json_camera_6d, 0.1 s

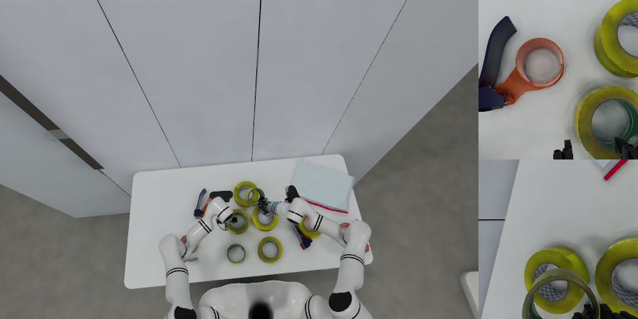R 101 218 1297, -33 9 94, 43 90 7, 7. L -58 297 1300, 0 35 94, 100 -6 2, 51. Camera 1397, -2 -45 -90
{"right": {"position": [0.101, 0.218, 1.297], "rotation": [0.843, -0.425, 0.330, 0.429, 0.901, 0.067], "gripper": 0.007}, "left": {"position": [-0.058, 0.297, 1.300], "rotation": [-0.063, -0.937, 0.345, 0.998, -0.061, 0.017], "gripper": 0.051}}

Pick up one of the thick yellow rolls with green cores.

{"right": {"position": [0.101, 0.218, 1.296], "rotation": [0.844, -0.425, 0.329, 0.428, 0.901, 0.066], "gripper": 0.000}, "left": {"position": [-0.056, 0.299, 1.313], "rotation": [-0.062, -0.936, 0.347, 0.998, -0.061, 0.014], "gripper": 0.050}}
